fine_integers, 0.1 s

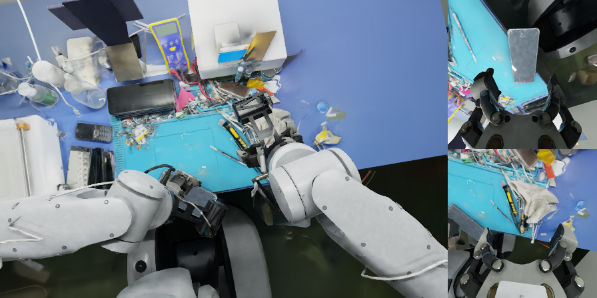R 325 -287 130, 33 8 -94, 23 -97 0, 121. L 226 -74 86, -10 -13 -99, -80 60 0, 100. Camera 298 -192 711, 4 -1 -100, -17 -99 0
32458,-28706,13046,-30372,-3610,-5236,12060,22605,-7386,8574,13450,-26713,1133,10003

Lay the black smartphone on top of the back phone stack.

32452,-28718,13032,-30360,-3616,-5244,12060,22401,-7294,6251,13785,-27300,658,10017
